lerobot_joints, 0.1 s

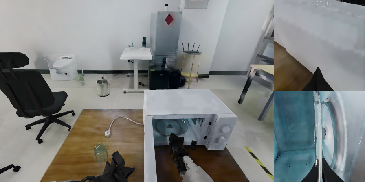R joints -9 -11 18 90 -102 18 -16, 722 -155 77, 98 -1 -19, -19 0 -98, 6. L joints 56 71 -90 -130 63 2 -9, 451 77 184, 56 -76 -34, -80 -59 -1, 0. Torso joints -372. Base. Camera 148 60 692, 88 -1 -48, -1 -100 0
{"right_j1.pos": -9.1, "right_j2.pos": -11.3, "right_j3.pos": 17.9, "right_j4.pos": 90.1, "right_j5.pos": -101.9, "right_j6.pos": 17.7, "right_j7.pos": -16.0, "right_grip.pos": 6, "left_j1.pos": 56.2, "left_j2.pos": 71.4, "left_j3.pos": -90.5, "left_j4.pos": -129.9, "left_j5.pos": 62.7, "left_j6.pos": 2.4, "left_j7.pos": -9.5, "left_grip.pos": 0, "t1.pos": -372.3, "forward.pos": 0.0, "left.pos": 0.0, "turn_left.pos": 0.0}

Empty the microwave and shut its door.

{"right_j1.pos": -6.8, "right_j2.pos": -10.9, "right_j3.pos": 17.9, "right_j4.pos": 90.2, "right_j5.pos": -101.6, "right_j6.pos": 17.8, "right_j7.pos": -9.2, "right_grip.pos": 0, "left_j1.pos": 56.2, "left_j2.pos": 71.4, "left_j3.pos": -90.5, "left_j4.pos": -129.9, "left_j5.pos": 62.7, "left_j6.pos": 2.4, "left_j7.pos": -9.5, "left_grip.pos": 0, "t1.pos": -372.3, "forward.pos": 0.0, "left.pos": 0.0, "turn_left.pos": 0.0}
